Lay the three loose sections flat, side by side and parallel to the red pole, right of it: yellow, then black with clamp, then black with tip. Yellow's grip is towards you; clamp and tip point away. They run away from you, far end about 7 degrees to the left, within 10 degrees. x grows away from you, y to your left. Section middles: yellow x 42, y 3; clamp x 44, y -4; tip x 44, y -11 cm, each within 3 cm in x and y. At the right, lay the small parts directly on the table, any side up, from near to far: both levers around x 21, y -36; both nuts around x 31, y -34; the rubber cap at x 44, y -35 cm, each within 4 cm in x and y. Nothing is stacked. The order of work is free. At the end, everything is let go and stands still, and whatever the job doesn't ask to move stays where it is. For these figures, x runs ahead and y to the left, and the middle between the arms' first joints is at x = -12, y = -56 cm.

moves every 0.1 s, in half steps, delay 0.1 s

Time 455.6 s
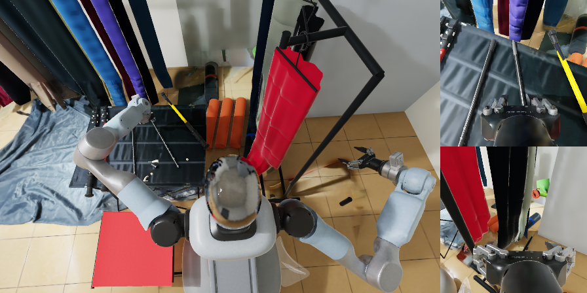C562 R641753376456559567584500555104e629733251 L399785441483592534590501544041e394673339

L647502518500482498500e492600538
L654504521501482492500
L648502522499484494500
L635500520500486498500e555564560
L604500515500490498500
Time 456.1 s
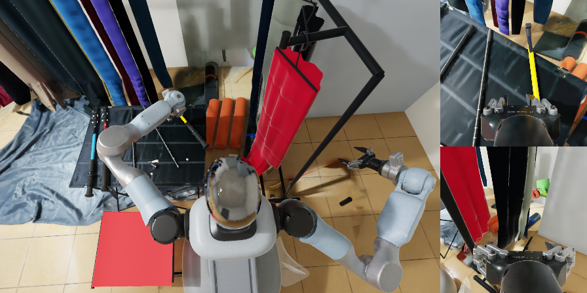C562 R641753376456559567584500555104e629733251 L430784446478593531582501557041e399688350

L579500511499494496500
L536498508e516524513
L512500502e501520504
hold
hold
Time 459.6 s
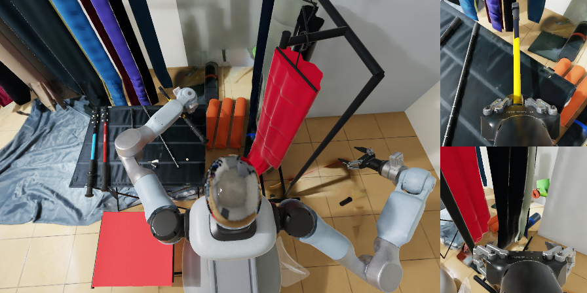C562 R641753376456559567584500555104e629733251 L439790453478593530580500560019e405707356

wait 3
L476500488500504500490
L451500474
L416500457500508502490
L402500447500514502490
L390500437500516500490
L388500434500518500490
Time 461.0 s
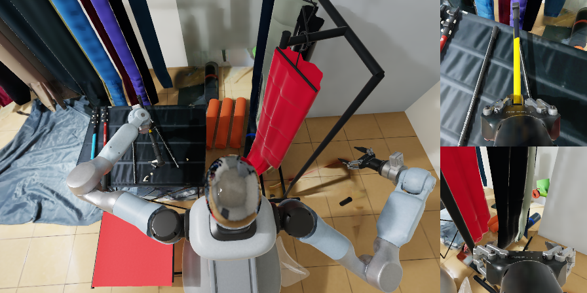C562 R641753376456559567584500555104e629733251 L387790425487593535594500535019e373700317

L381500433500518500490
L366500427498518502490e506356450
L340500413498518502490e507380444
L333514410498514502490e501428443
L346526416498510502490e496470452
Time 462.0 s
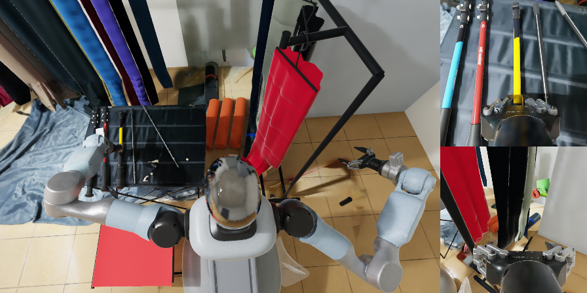C562 R641753376456559567584500555104e629733251 L351804405494593537598499519019e371682303

L493504497498500502520
L494500499500498500517
L496500501500500500506
hold
hold
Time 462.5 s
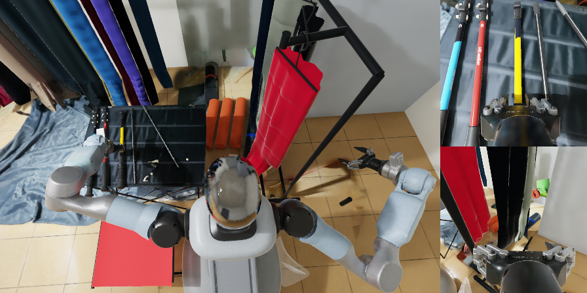C562 R641753376456559567584500555104e629733251 L351804405494593537598499519037e372680305

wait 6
L500476500
L502452500
L518426485498506500495
L535414464494514501495e513436459
L561432439492520499500e519426454
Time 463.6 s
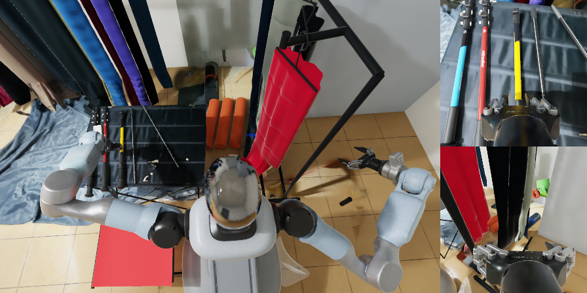C562 R641753376456559567584500555104e629733251 L353792400495594534599501514034e373674299

L573456417488526500500
L589484402484528499500
L591492402484528499500e534430470
L591494402486530498500e546416486
L586498394484528501500
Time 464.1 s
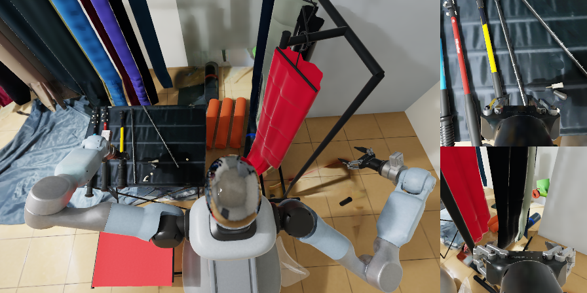C562 R641753376456559567584500555104e629733251 L372785378501597523599502489034e379657290

L583500401486524500500
L579498412489522498500e552434497
L562498431492514499500e555434513
L545500442492508501500
L529504467496504499500
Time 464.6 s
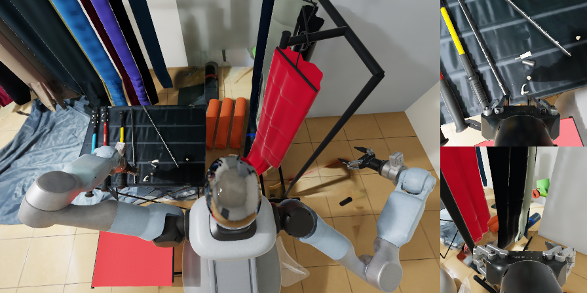C562 R641753376456559567584500555104e629733251 L389785358503599514596500473034e390643289

L511500490e513488508
Le510490511
hold
hold
hold
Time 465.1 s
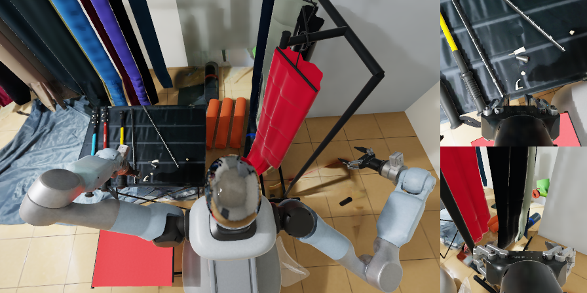C562 R641753376456559567584500555104e629733251 L390784357504599513596500473034e392641290

L505522507500496500492
L511542514500492500492
L513562518500488498494e491522568
L511572520500486500500e491528581
L502568510498492502500
L505560507
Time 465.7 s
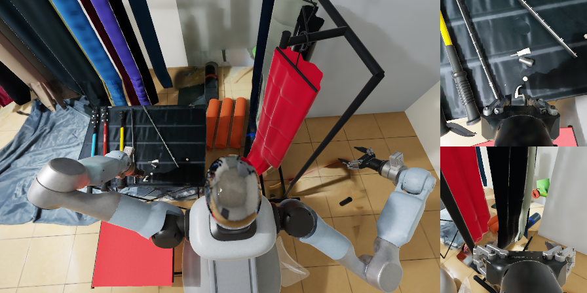C562 R641753376456559567584500555104e629733251 L392797361502599514598500482026e389646301

L501542508e492524540
L501530506e502512536
L499514504498500500475
L500504502500500500475
L501498504500500500485
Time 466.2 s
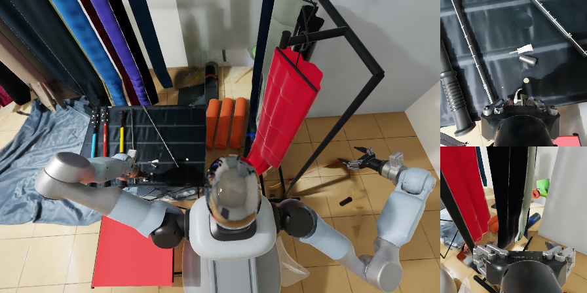C562 R641753376456559567584500555104e629733251 L392806362503599513599500483008e386652308

L500498502500500500493
L500500502500500500493
L501500504500500500493
L500484502
L500470502
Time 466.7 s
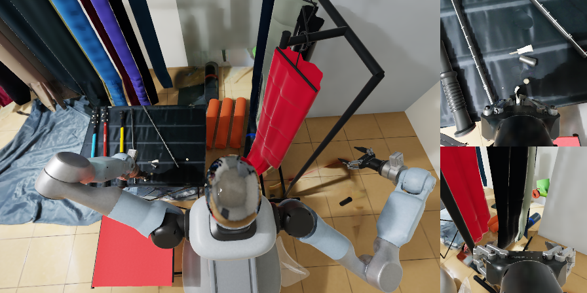C562 R641753376456559567584500555104e629733251 L392805362503599513599500483008e387651308

L500448500
L502436498
L500444502e543450489
L500458500e540458499
L499480496
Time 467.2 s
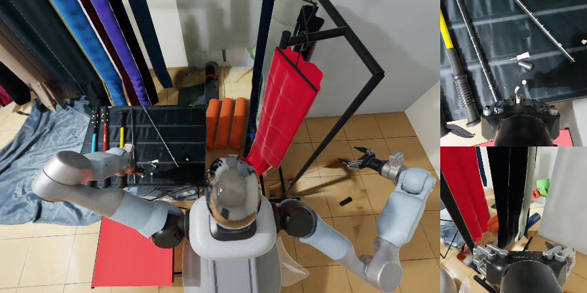C562 R641753376456559567584500555104e629733251 L392792363503599513599500483008e394642304

L500494498
L501502496
L501502496
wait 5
L529500501500508500493
L555500503500516500493
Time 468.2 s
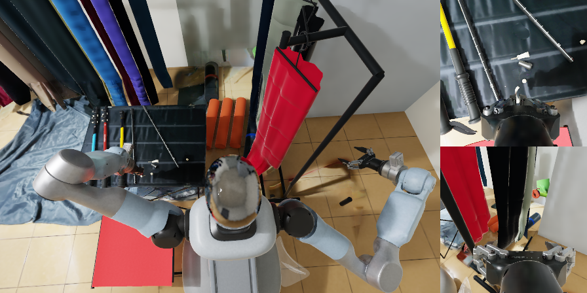C562 R641753376456559567584500555104e629733251 L393791362503599513598500482008e396640305

L594500505500534500493
L618502503500546500493
L638502501500556500493e532490543
L644502500500562500493e537492553
L644504500500562500493
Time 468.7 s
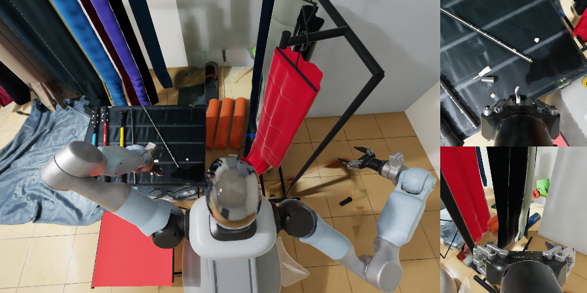C562 R641753376456559567584500555104e629733251 L423791364507599512582501443008e402638313

L644504502500560498493
L626520501500548498493
L610534502500536500493
L568552497498518500493
L538562498498506498493e499554567
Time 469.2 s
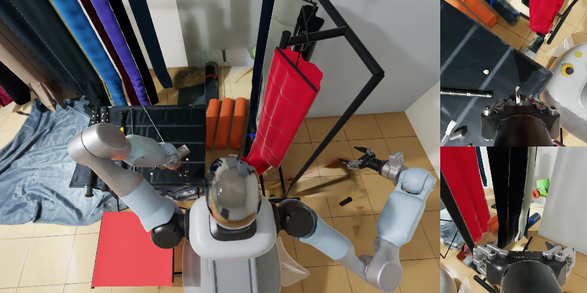C562 R641753376456559567584500555104e629733251 L450796364511599508557501418008e411641328

L510554500e487550547
L504538501
L501518504502500500514
L501506504502500500514
L503500504500500500511
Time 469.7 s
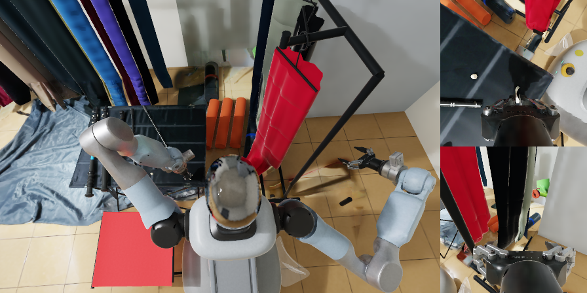C562 R641753376456559567584500555104e629733251 L452806364512599507556500417017e410649338

L503500504
L501500504
hold
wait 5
L500476500
L500454500
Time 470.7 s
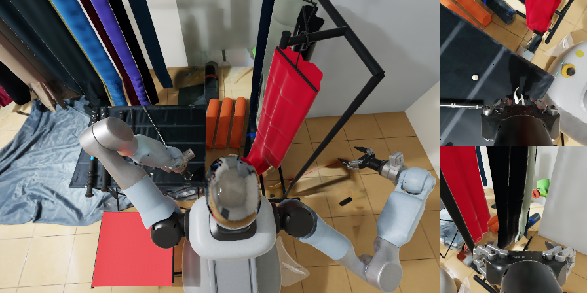C562 R641753376456559567584500555104e629733251 L452805364512599507556499417020e410648336

L482426503502500500510
L466412502502500500510
L426428508502498502507
L396450507
L376474508
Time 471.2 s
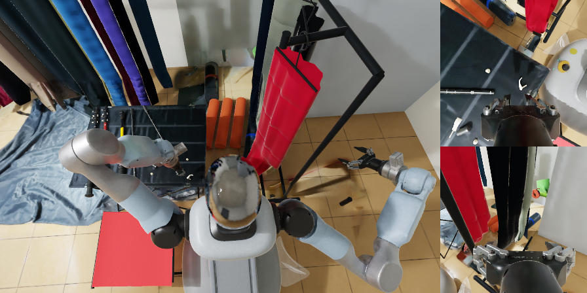C562 R641753376456559567584500555104e629733251 L440788364511599506555499416030e406638318

L372488511
L369494508
L369494508e458518454
L380494510e459520460
L392496510
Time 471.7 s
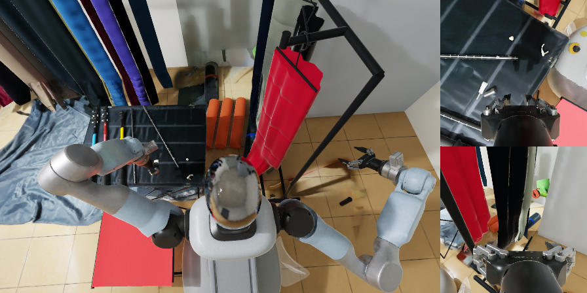C562 R641753376456559567584500555104e629733251 L411786365511599506555499417030e399638307

L412496509
L432498505
L466498504
L486500500
hold
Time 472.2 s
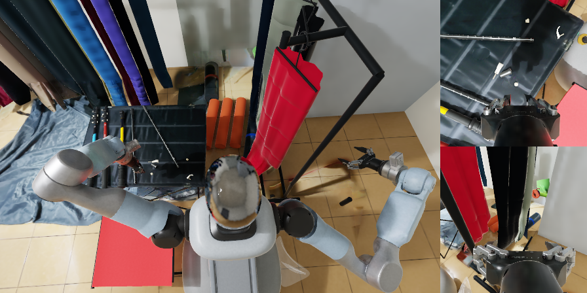C562 R641753376456559567584500555104e629733251 L395785366511599507556500417030e395641305

hold
L507520505
L514540510
L520562511
L520572511
L517568505e468552530
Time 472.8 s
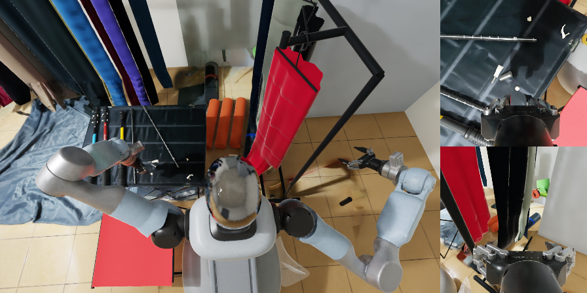C562 R641753376456559567584500555104e629733251 L398796369511599508556500417030e391647309

L511560502e471548521
L507542505
L505530503
L500514502502500498470
L500506500502500498470
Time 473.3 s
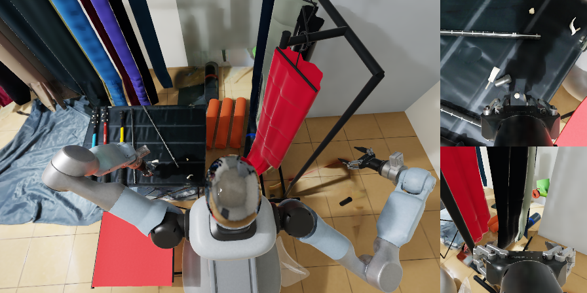C562 R641753376456559567584500555104e629733251 L400805369511599507556500417025e387654314

L498502500500500500481
L500500500500500500491
L500500500500500500491
L500500500500500500491
L500486500
L500470500
L500448500
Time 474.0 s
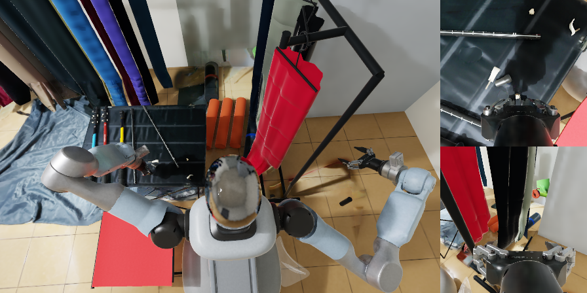C562 R641753376456559567584500555104e629733251 L399803369512599508556500417011e387653312

L500434500
L500442502
L500458502
L502480498
L502494498
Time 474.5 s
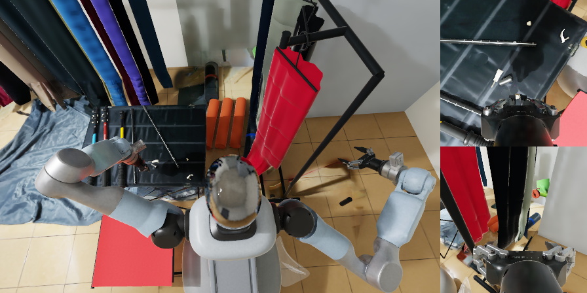C562 R641753376456559567584500555104e629733251 L399791370512599508556500417011e391646307

L501500496
hold
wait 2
L526500510500504500491
L551500524500510500491
L586500542500522500491
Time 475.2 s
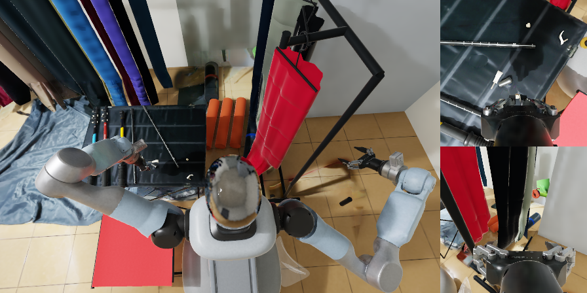C562 R641753376456559567584500555104e629733251 L402791371512599508555500416011e392646309

L604502554500528500491
L620504561500534500491e526516573
L624506563500536500491e531522578
L613520558502528500491
L596534551500522500491
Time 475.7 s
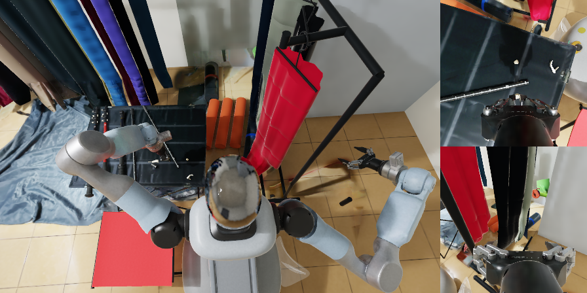C562 R641753376456559567584500555104e629733251 L432792386513599505529501404011e399650327

L558552529498512500491
L527562518
L507554505e490542528
L504538501e486534514
L503518504502498498516
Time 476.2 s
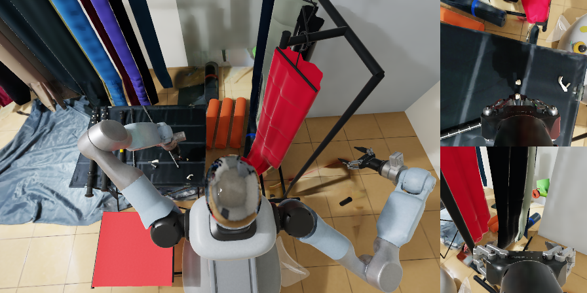C562 R641753376456559567584500555104e629733251 L440804390513599502524499403011e404657339

L500506502502500498516
L501500504502500500512
hold
hold
hold
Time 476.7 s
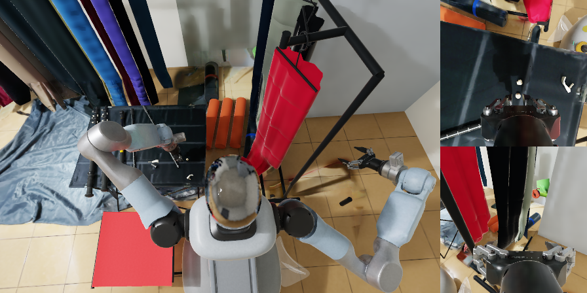C562 R641753376456559567584500555104e629733251 L440806390513599504524500403024e402657338

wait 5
L500478500
L500456500
L484430501500502500500
L469416499500504500500
L431428499502508500500
L402446496502510500500e456488430
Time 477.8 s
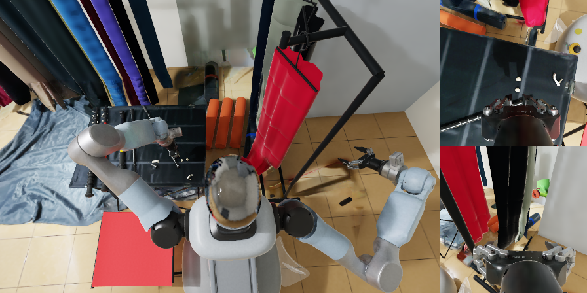C562 R641753376456559567584500555104e629733251 L435789389514599503519500402024e400652330

L379472494500506502500e447508440
L378484498502508500500
L386492497500506500500
L394494497500504502500
L417494500
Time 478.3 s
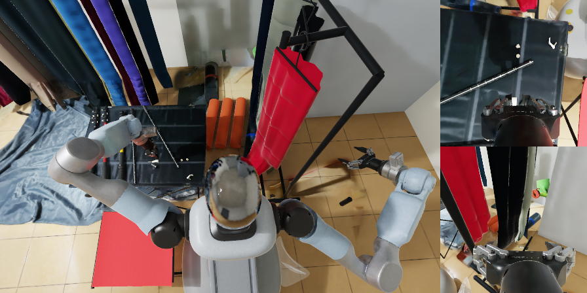C562 R641753376456559567584500555104e629733251 L409786387514599501512500401024e391652318

L435496499500502502500e476518478
L464498500e483514485
L488498502
hold
hold
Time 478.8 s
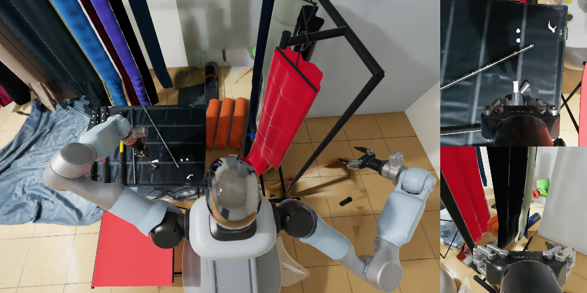C562 R641753376456559567584500555104e629733251 L398785387514599501511500401024e387655316

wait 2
L507518503500500500506
L513540506500500500506
L519562503
L521574503
L516568501
L512560498
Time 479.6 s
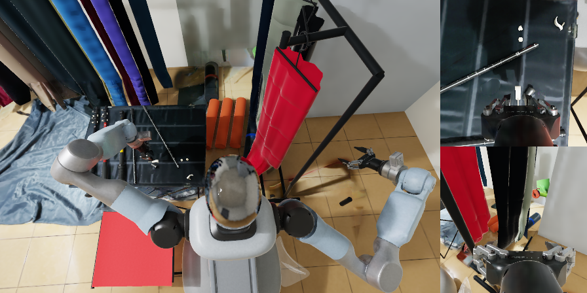C562 R641753376456559567584500555104e629733251 L402797388514599502510500401030e387660321

L506542499e492530515
L504530499e491524510
L502516502500500498470
L500506500500500500470
L498502500500500500481
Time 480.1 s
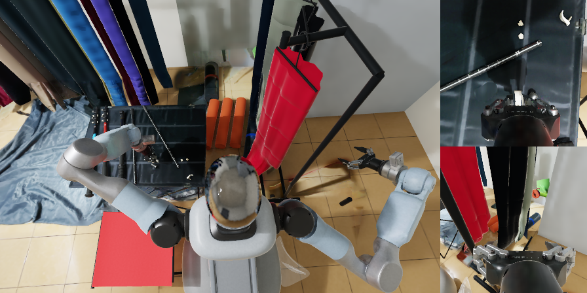C562 R641753376456559567584500555104e629733251 L404805388514599501510500401014e386665325

L500502500500500500487
L500500500500500500487
L500500500500500500487
L500486500
L500472500
L500450500
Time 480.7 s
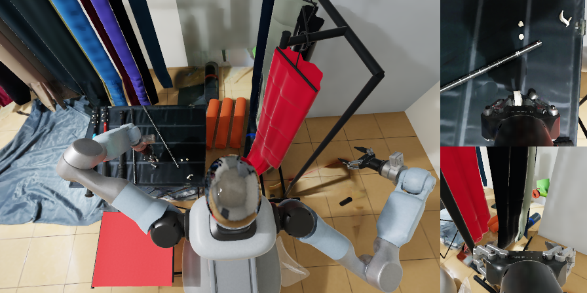C562 R641753376456559567584500555104e629733251 L404804389514599501510500401014e386664325

L500436498
L500442502
L500456502
L500480498
L500494498e494502491
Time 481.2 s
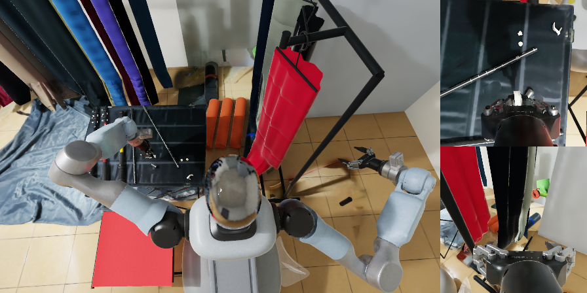C562 R641753376456559567584500555104e629733251 L403791389514599502510500400014e386659319

L501500496e493504493
hold
hold
hold
hold
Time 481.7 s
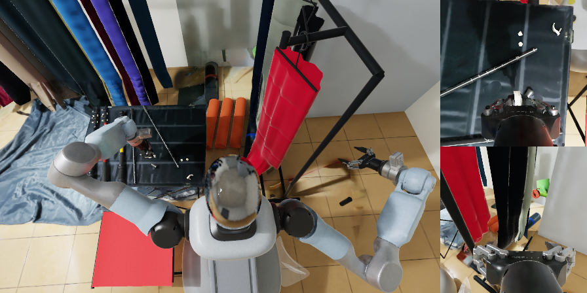C562 R641753376456559567584500555104e629733251 L403791389514599501510500401014e386659318

L523500492500496500490
L546500486500490500490
L581500476500482500490
L601500471500474500490
L620500464500468498490e499500494
L627500461500464498490e501502504
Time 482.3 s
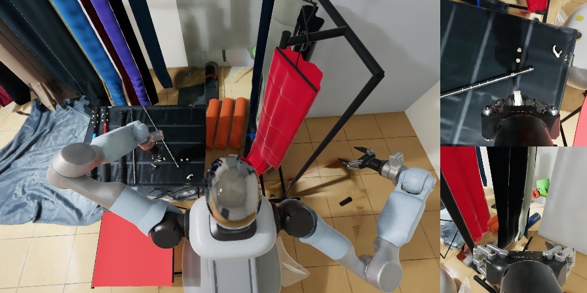C562 R641753376456559567584500555104e629733251 L420791384513599504529500404014e387657318

L629502458500466498490
L623508457498470500490
L603526463498480500490e529504554
L586542469500490500490e546498567
L545552478
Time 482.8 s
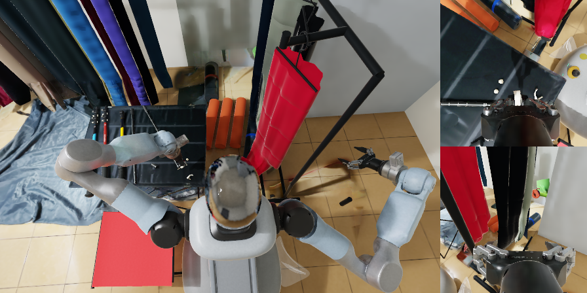C562 R641753376456559567584500555104e629733251 L450796376511599509556501417014e390659326

L520556487
L505546495e535498543
L502534500e545482539
L492516503500500502514
L492506503500498500514
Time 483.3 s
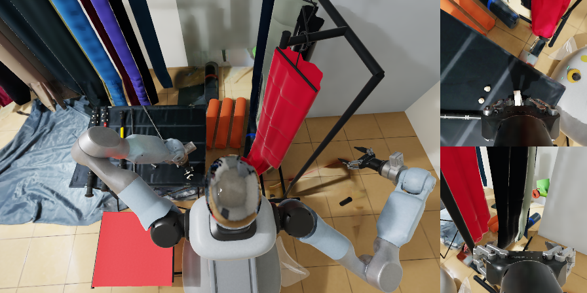C562 R641753376456559567584500555104e629733251 L453805374512599508556500417015e398660336

L496500503500498500511
hold
hold
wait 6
L500478500
L500454500
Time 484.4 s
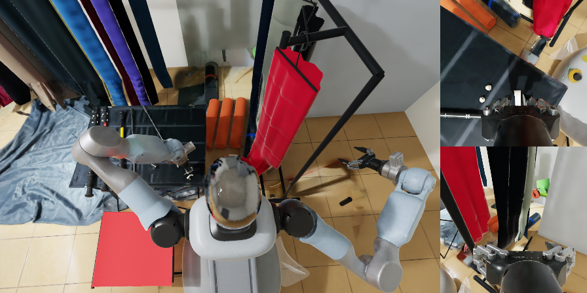C562 R641753376456559567584500555104e629733251 L452804374511599508557500418026e399657334

L487426504500518500512e523428456
L472410505500536500512e533412442
L426424518502550502509
L395448526504558501500
L378474524502558502500
